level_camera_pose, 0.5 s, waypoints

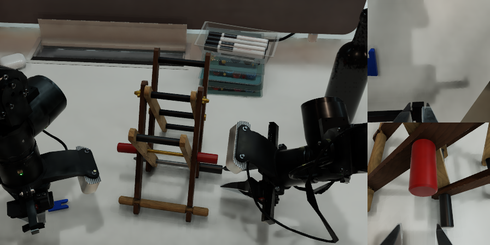R 77 574 467, -78 56 28, 16 -26 95, 31. L -220 564 384, 2 100 -4, 36 -4 -93, 10. Camera 625, 0 69 72, 100 0 0
R519643367422556528516474595031 L445641346502600496536496407010

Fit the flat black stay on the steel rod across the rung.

R517649377422554532514466593034 L454639350562578494510485402000
